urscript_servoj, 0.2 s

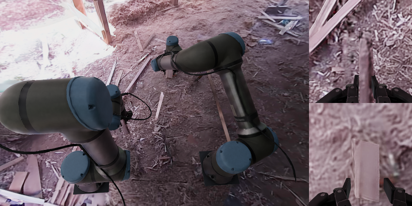R joints -67 -147 -79 -45 91 30, 720 -144 34, 0 -1 -100, -14 -99 1, 63. L joints -89 -96 -151 -26 89 -18, 285 173 140, -3 -2 -100, 33 -94 0, 26. Camera -156 0 1114, 50 -1 -87, -6 -100 -2
servoj([-1.1758, -2.5663, -1.3791, -0.7820, 1.5917, 0.5304]) # right
rq_move(72) # right
servoj([-1.5592, -1.6808, -2.6391, -0.4545, 1.5617, -0.3225]) # left
rq_move(180) # left

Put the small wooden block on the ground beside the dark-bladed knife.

servoj([-1.1756, -2.5757, -1.3786, -0.7728, 1.5918, 0.5308]) # right
rq_move(73) # right
rq_move(254) # left
